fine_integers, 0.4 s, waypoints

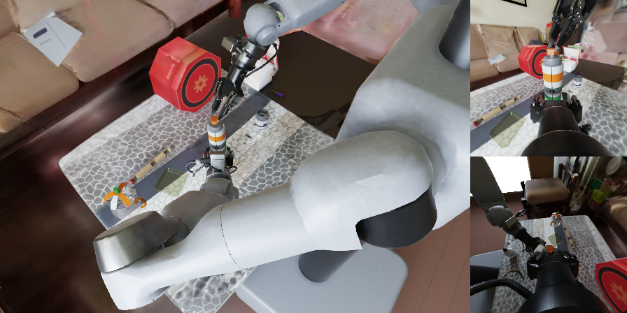R 468 -20 298, 12 56 -82, 98 -21 0, 26. L 461 -13 155, 59 -67 -46, -75 -66 0, 56. Camera 28 449 992, 36 -46 -82, -79 -62 0
46832,-1967,29836,-20785,-16870,-6589,2571,46105,-1336,15480,21598,-9771,13131,5598

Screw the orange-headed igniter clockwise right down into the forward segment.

46182,-1969,29585,-25687,-10817,-8046,0,45904,-1498,15484,21566,-9821,13099,1471
